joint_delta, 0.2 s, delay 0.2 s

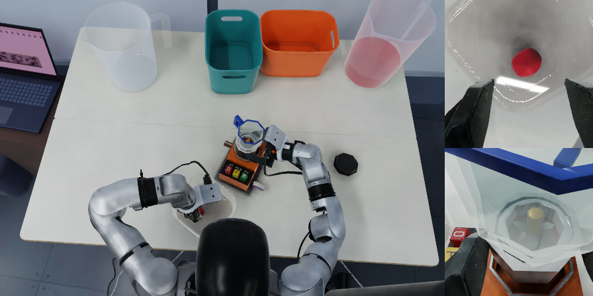R joints -60 -40 30 31 33 16 59, 387 -51 122, 31 87 -38, 94 -33 2, 64. L joints -88 60 -73 -27 -95 75 6, 212 92 63, 5 -17 -98, -95 -30 0, 54. Camera -16 21 990, 41 1 -91, 5 -100 1

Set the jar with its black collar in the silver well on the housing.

R482473507450504587488484 L500500500500500500500499
